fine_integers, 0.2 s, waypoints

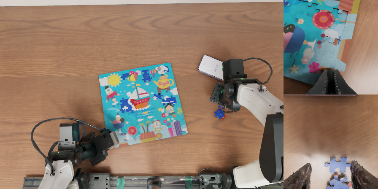R 298 -264 34, 17 -11 -98, -43 -90 3, 50. L 138 157 20, 28 -60 -75, -90 -43 1, 0. Camera 27 30 890, 33 1 -95, 0 -100 -2
29848,-26369,3400,29807,-6682,2933,5014,13761,15665,2021,22269,-13936,8345,0

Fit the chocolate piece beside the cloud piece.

28789,-26676,2649,29586,-6908,2732,5081,12755,16232,967,22753,-13957,7502,0
